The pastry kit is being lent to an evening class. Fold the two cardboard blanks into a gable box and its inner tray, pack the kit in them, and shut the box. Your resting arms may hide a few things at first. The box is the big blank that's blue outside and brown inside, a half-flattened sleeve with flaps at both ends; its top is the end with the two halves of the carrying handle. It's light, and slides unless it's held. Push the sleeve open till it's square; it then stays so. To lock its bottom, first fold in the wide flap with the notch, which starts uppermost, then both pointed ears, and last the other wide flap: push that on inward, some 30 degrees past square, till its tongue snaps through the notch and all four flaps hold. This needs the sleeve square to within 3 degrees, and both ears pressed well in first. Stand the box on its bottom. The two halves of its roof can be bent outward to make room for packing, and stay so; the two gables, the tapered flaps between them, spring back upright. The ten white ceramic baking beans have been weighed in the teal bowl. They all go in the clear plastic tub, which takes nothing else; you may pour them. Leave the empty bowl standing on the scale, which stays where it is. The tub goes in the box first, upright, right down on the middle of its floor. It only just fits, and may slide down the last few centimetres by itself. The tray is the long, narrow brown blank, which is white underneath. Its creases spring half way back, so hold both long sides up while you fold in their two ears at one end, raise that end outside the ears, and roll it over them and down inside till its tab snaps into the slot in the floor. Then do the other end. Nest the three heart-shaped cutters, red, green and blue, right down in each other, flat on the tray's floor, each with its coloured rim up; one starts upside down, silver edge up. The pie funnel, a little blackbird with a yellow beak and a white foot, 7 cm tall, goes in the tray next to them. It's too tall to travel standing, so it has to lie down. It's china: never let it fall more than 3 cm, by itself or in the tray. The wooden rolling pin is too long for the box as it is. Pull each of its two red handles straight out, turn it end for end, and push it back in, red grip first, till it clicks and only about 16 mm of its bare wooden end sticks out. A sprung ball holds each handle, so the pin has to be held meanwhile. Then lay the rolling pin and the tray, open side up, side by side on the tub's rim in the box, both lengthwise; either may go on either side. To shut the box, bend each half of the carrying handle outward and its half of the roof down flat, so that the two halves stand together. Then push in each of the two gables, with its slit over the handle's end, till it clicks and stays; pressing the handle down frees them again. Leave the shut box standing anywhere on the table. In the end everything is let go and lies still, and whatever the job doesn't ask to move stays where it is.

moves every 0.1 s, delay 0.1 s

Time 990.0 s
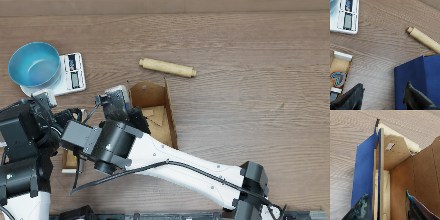C569 R477664313509571570593469519031 L436667312513565575592464516036

R500498500
hold
R503488501499500507500
R504475503499501513500
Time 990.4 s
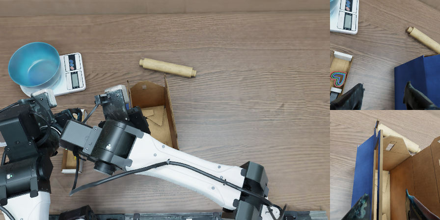C569 R476663313508571570593470519031 L436667312513565575592464516036

R512470503498501518500
R519466503497501521500
R535477506497502518500 L514494501501501502500
R543492506496501513500 L528488501501501503500
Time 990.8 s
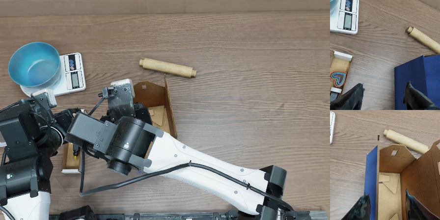C569 R478655313494572569598490519031 L437667312513566574592464515036

R546504506495500508500 L535483502501500504500
R532507503496498503500 L519482502502496504500
R533506503496498504500 L516479503502493505500
R537507504497498507500 L521481502500493505500
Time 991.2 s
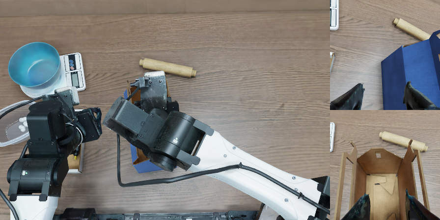C569 R489653315487573567599503517031 L449666312517567572594467509036

R544505505496499508500 L527480503501494505500
R544502504497498508500 L526480505501492506500
R537503503497496508500 L524480504502491506500
R532507502496495507500 L521477504503491505500
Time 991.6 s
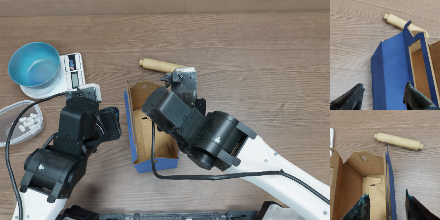C569 R502653318479572567598515515031 L462663312515570570596473507036

R523508500496495504500 L512480504504491504500
R512508498497495502500 L509479505505491503500
R504508498498496500500 L508481504504493503500
R503508499498497499500 L509483503503494503500
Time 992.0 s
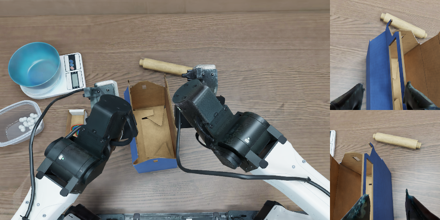C569 R508653318474572564596521516031 L469660312509571570597478510036

R504507500 L507484503504494502500
R505506500 L505484503504495501500
R505506500 L504485503504495501500
R504504500 L504485502503496501500
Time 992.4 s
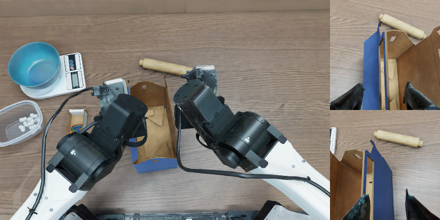C569 R508654318473573563596521517031 L473659312506571570597480512036

R503502500 L505486502503497502500
L505486502503497501500
L503487502504497501500
L500487502504497501500
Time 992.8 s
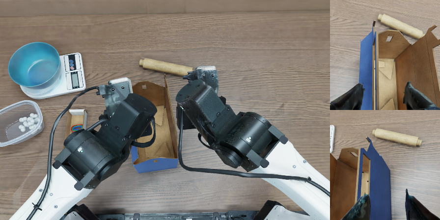C569 R509654318473573563596520518031 L475658312504571570598482512036

L498488502503497501500
L498488503503497500500
L498489502503498500500
L498489502503498500500
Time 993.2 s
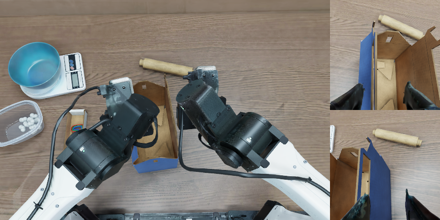C569 R509654318473573563596520518031 L475657312503571570597482513036

L498491501
L499494501
L499498500
hold
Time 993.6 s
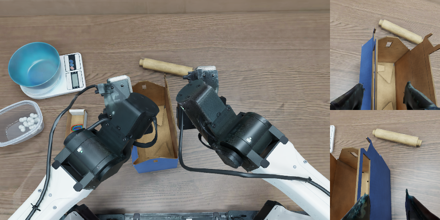C569 R509654318473573563596520518031 L475655312502569572597482514036

hold
hold
R488500500500499502500 L497512496500500497500
R477501500500498503500 L493524492500500495500
R474503501499499504500 L495530492500500495500
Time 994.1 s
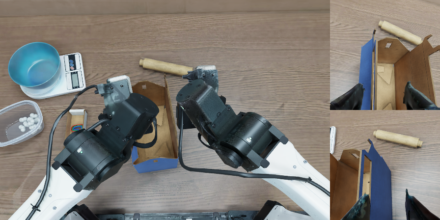C569 R509654318472572563596521518031 L475656312503568573597480514036

R473506501498499504500 L501529495499500497500
R480502501498500503500 L502520498
R486499499 L500515498
R485510497 L500510498
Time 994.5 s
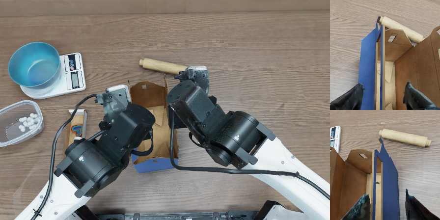C569 R504656319470572562595523519031 L474662311504568574596478515036

R483523494499499501500 L501509498
R485529495 L500508498
R491529497498501499500 L500508498
R493516501 L500506498
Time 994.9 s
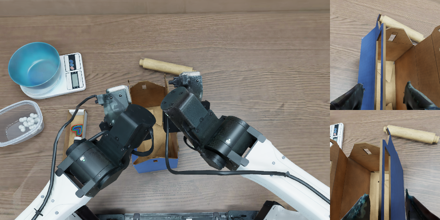C569 R500661318467571562595526520031 L474663311504568573596478515036

R495512499 L501503499
R496508498
R496507499
R496507499
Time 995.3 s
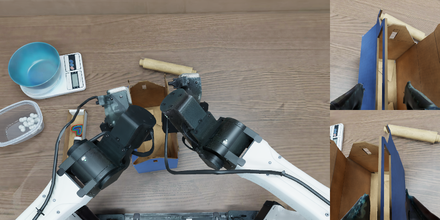C569 R500663318467571562594527519031 L474664311504568573596478515036

R496506499
R496506499
R498504500
R499502500500500499468 L499500500500500500464
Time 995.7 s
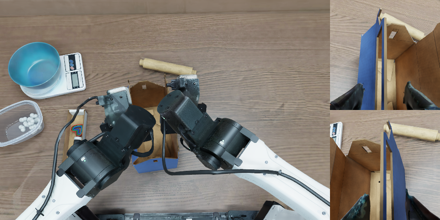C569 R499664318468572562595526519031 L474664311505568573596477515036

R500500500500500499468 L499500500500500500464
R500500500500500500491 L499500500500500500488
hold
hold
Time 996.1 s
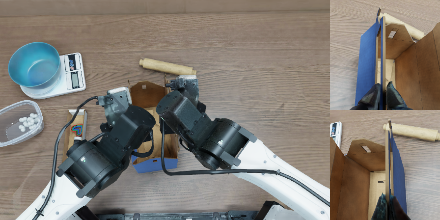C569 R499664318468571562595526519004 L474664311505568573596477515004

hold
R509501501 L508499502
R518501503500501500497 L518498504500501500496
R523501503 L523498505
R525500504 L525496506
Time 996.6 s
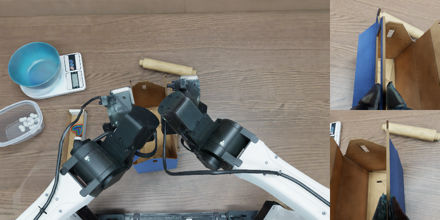C569 R501665318469571563595526519003 L477665311505569573597478514004

R525500504 L523496506
R525500504 L523496506
R524499504 L523495506
R524498504 L523495505
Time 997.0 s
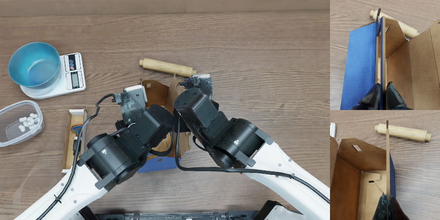C569 R507665320469572562595525518003 L483665312505569572597478514004

R523498504 L520495505
R524497504 L517496505
R525497504500500506498 L500494502502498494497
R527497504499500512498 L485493500503498489497
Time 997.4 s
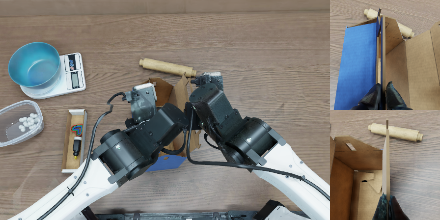C569 R514666321469572561595526518003 L488665313506569572596477514004

R527498503499500516498 L474495496503498485497
R525498502499499517498 L470498494502499484500
R524500502498500518498 L472503494502500484500
R523502502498500518498 L473508494502500485500
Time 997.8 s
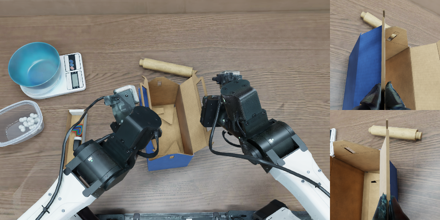C569 R522667323458568560590540517003 L481664313517563576590459514002

R522508502497500519498 L475511494501500486499
R522512502496500519498 L476513494501501486499
R521515501495501519498 L478519495501501486499
R519516500494501518498 L480522495500502486499
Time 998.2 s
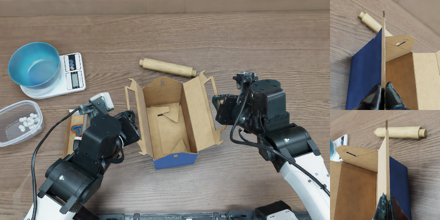C569 R528671325445561558580558516003 L473666311528555579580441513002

R517518498494501519498 L483526495500502486499
R516520498493502519498 L485526495500502486499
R510515497493502515498 L492519496499502490499
R508514497493501513498 L495518496499502491499
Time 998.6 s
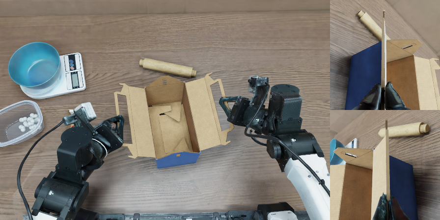C569 R533676325435552556569571514003 L466672310536546581569428511002

R507514497494502513498 L497517497499502491499
R507516496494501513498 L496518497499502491499
R506513496494501511498 L498515497499503492498
R504510497495501510498 L500513497499503493498
